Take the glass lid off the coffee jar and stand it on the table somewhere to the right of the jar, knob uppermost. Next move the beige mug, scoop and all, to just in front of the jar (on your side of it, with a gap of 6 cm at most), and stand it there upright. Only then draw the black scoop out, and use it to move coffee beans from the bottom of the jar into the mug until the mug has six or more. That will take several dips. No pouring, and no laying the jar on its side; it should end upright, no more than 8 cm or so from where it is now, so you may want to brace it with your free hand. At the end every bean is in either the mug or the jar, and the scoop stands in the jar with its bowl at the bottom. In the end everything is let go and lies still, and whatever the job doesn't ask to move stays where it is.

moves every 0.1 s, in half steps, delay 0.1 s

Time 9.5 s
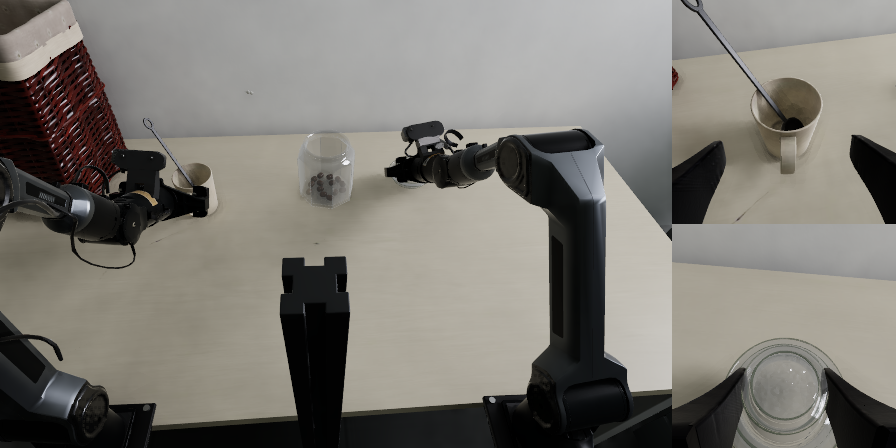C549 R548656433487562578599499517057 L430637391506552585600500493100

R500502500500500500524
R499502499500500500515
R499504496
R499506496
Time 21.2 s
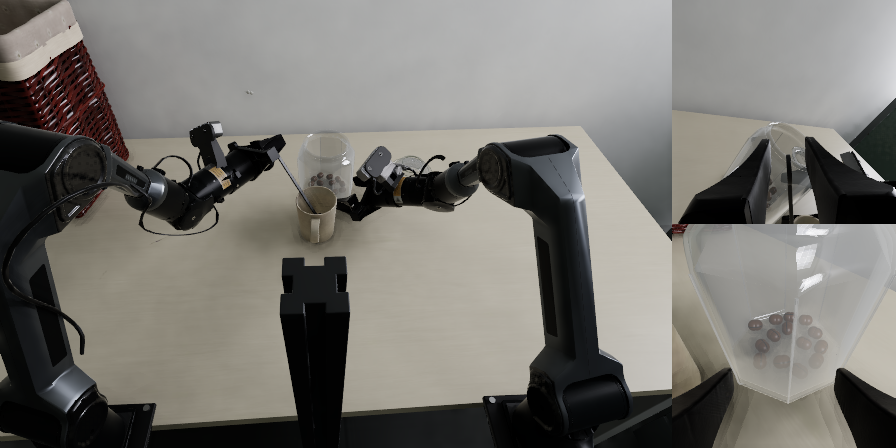C549 R509657413427547549556500583079 L476618406558505581568442455025

R497504506 L506508500496500501477
R500504503 L506508500497500503492
R501504501 L506510500
R501504501 L504508499
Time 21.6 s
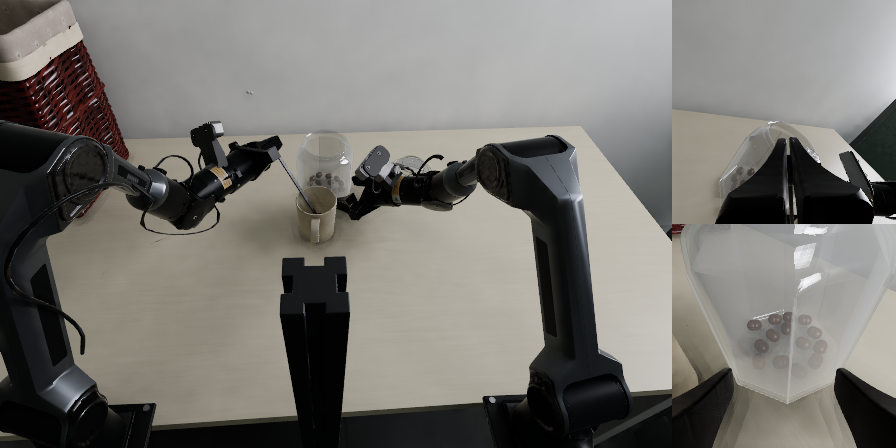C549 R509657413427547550556500583079 L476618406558505581568441455003

R501504501 L504508499
L501508499
L501508499
L501506499
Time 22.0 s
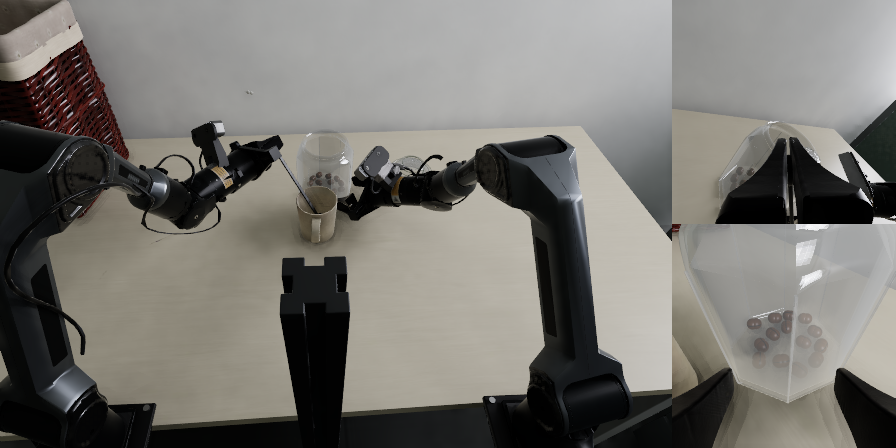C549 R509658413427547550556500583079 L477618406558505582568441456003

L501506499
L501506499
L500506497
L500506497
L501506499
L500506497
L500506497
L501504499
L500504500
L499504499
L501504499
L500480494503496506499
L502456490507494510499
L501422480512490513499
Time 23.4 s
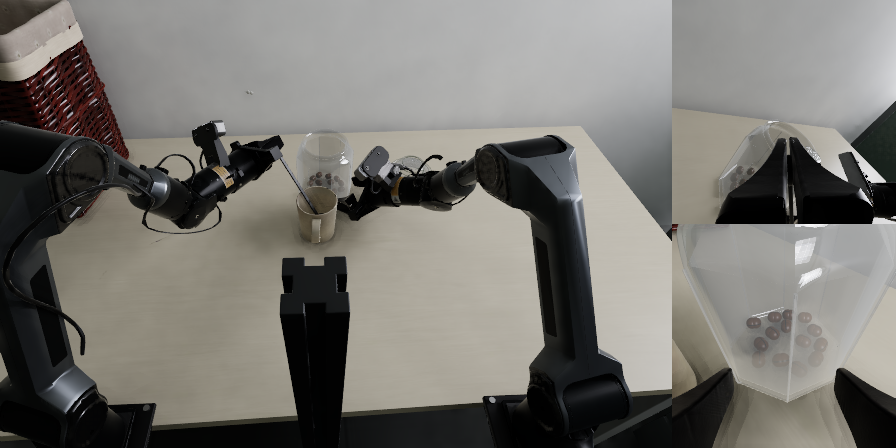C549 R509658413427548550556500583079 L477618406557507582569442457003

L498388477519486512499
L497356476527484508499
L497338476529482506499
L502332485534484507499
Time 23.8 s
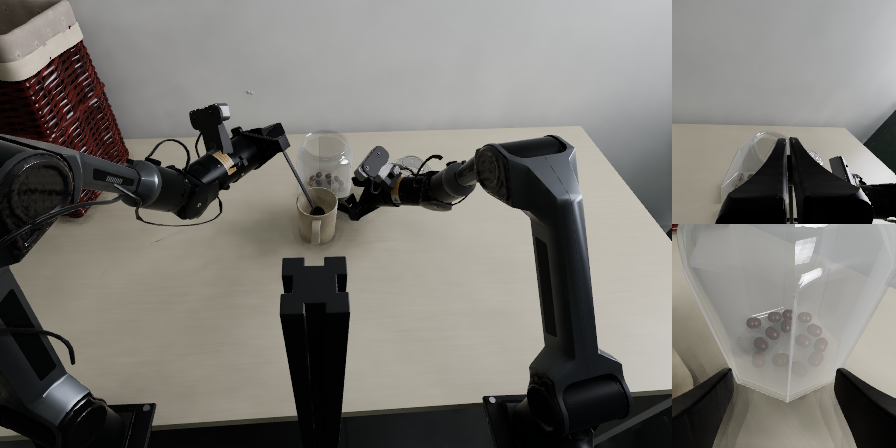C549 R509658413427548550556500583079 L479606401552508585577452458003

L510326496536486507499
L521336529536490507499
L527350556535492509499
L533388584529494508499
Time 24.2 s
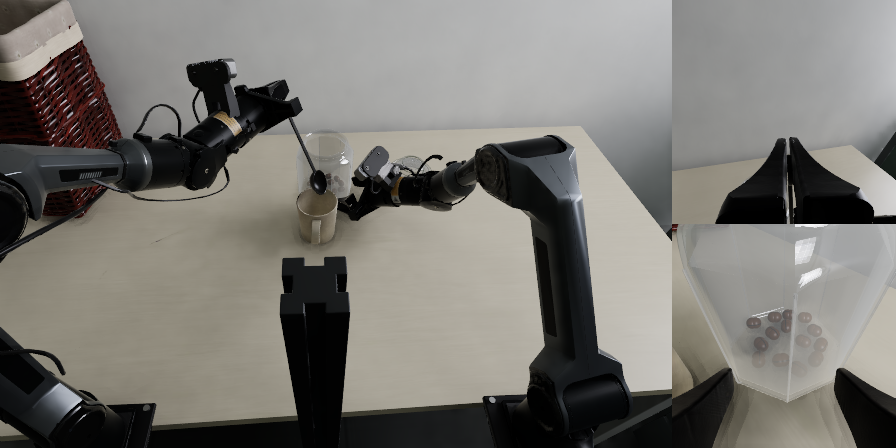C549 R509658413427548550556500583079 L483585403547500588583466456003

L536426602522494510499
L534474596515494508499
L527500583511494506499
L518534559505496506499
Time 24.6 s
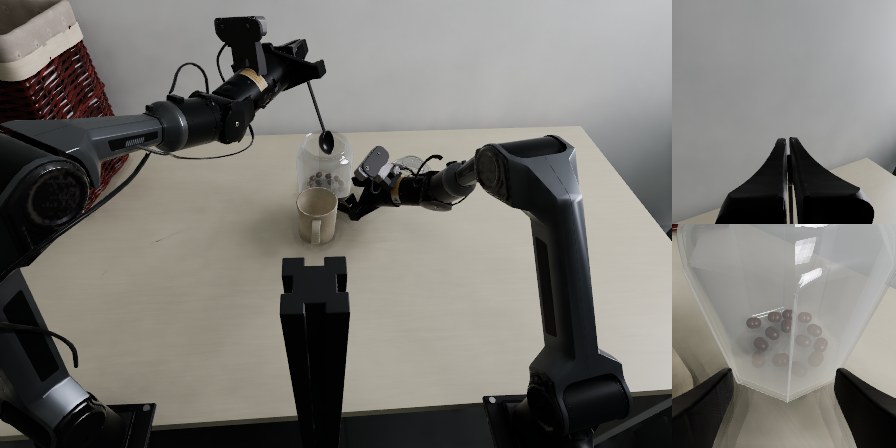C549 R509658413427548550556500583079 L490579418546497589586477455003

L514554539501498507499
L517560531497500511499
L524556532494502514499
L516518523500502508499
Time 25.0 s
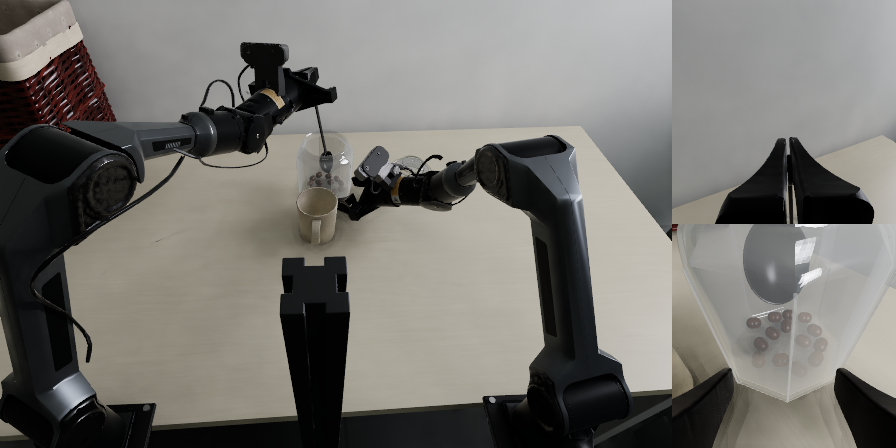C549 R509658413427548550556500583079 L494596425546508589588482456003

L505482514507500502499
L497456508512498495499
L495448507513498494499
L495448507513498494499
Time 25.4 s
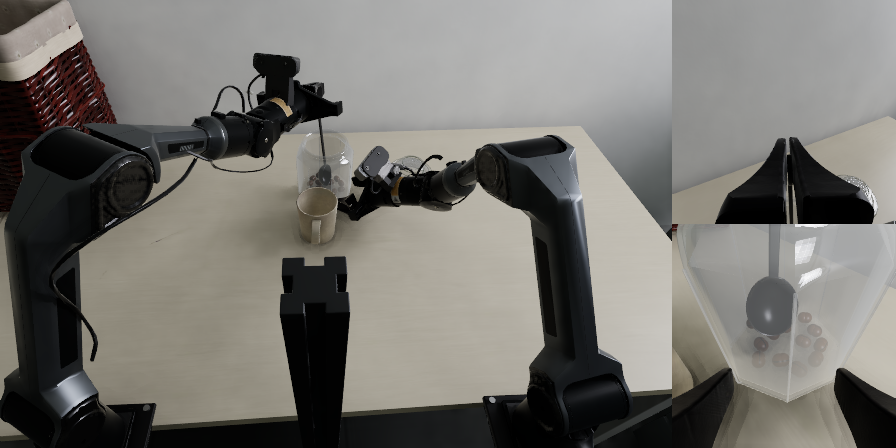C549 R509658413427548550556500583079 L496603426546514588588485456003

L493450507512498492499
L494456505512498492499
L493464504509498492499
L494474503506498495499
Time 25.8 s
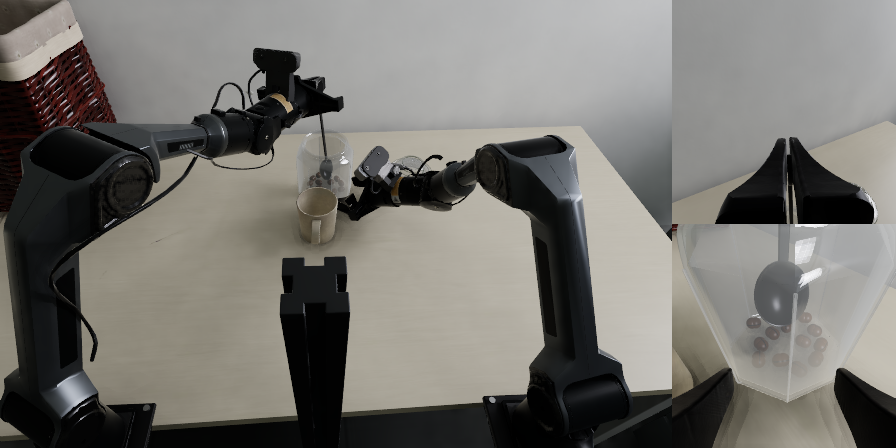C549 R509658413427548550556500583079 L497599427546511588588485455003

L496484501
L497494500
hold
hold
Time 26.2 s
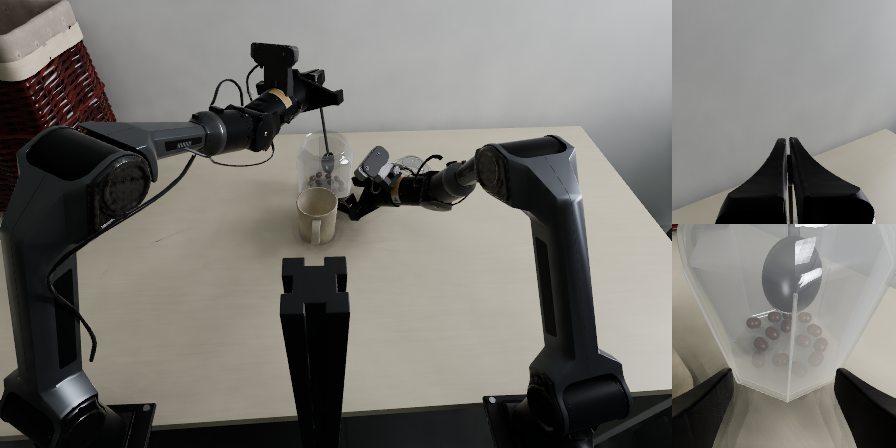C549 R509658413427548550556500583079 L497596427546508588588484455003

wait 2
L494512484501488507499
L487520471505476514499
L488536457506466522499
L493550447507460526499
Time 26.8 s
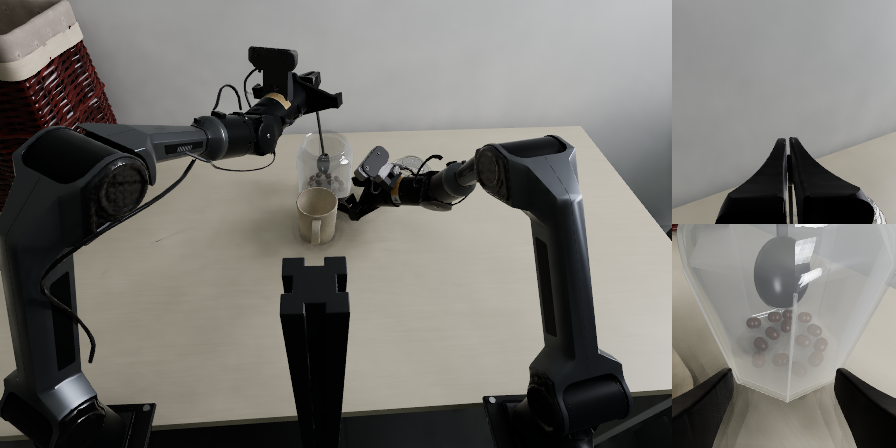C549 R509658413427548550556500583079 L494597425538507592592488463003

L495554456505466523499
L494554467502474520499
L496550484501486513499
L499554493500494508499
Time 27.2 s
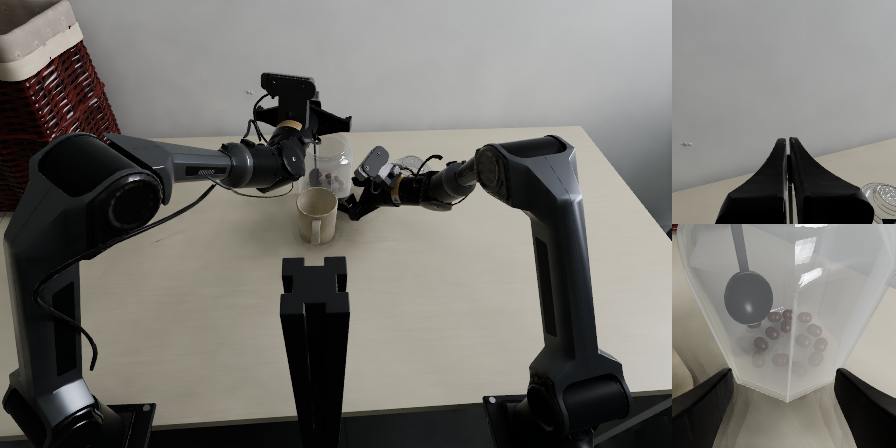C549 R509658413427548550556500583079 L494603418521506598598499479003

L494548503497496503499
L488544511496496498499
L482534522495494494499
L480524532495492491499
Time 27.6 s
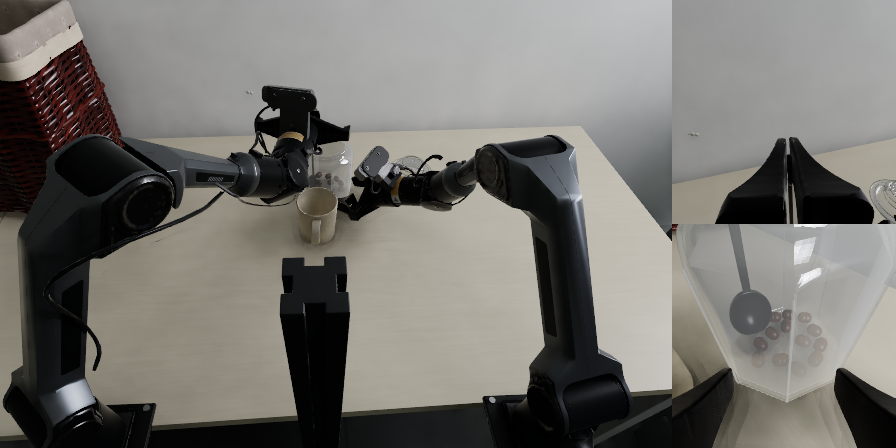C549 R509658413427548550556500583079 L492608418517507598599498483003

L485516543496490493499
L492512551496488493499
L508518550495494491499
L520522546492502488499
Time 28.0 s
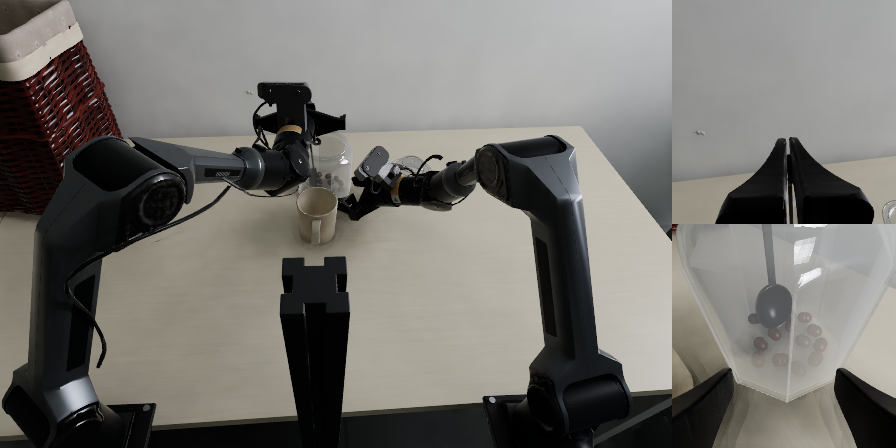C549 R509658413427548550556500583079 L490607425510505599599492490003

L529526541492514483499
L534526534491524478499
L536524524492536480499
L539522516492546485499
